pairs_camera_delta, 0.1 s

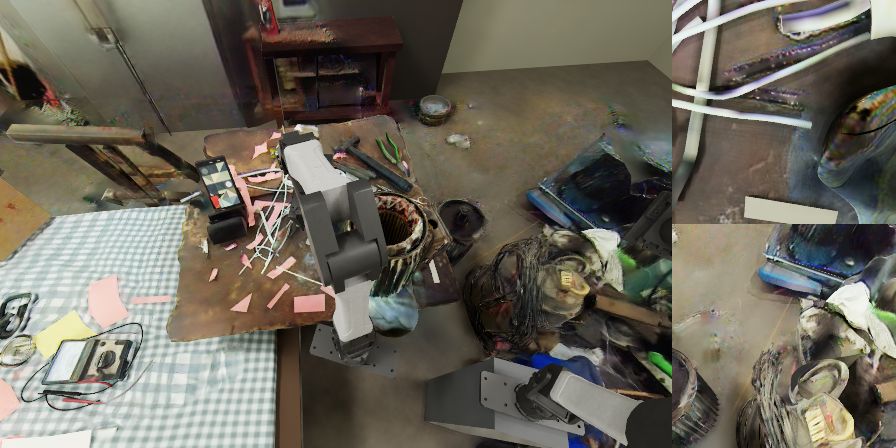R 602 36 581, 46 -16 87, 80 49 -33, 47. L -62 10 753, 8 43 90, 99 9 -13, 45. Camera 728, -1 -54 -84

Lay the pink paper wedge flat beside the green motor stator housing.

R: position x=+0 y=+0 z=+0 rotation rx=+0.0 ry=+0.0 rz=-0.1 grip=-1 | L: position x=+1 y=+18 z=-21 rotation rx=-1.7 ry=-7.3 rz=-12.5 grip=+1
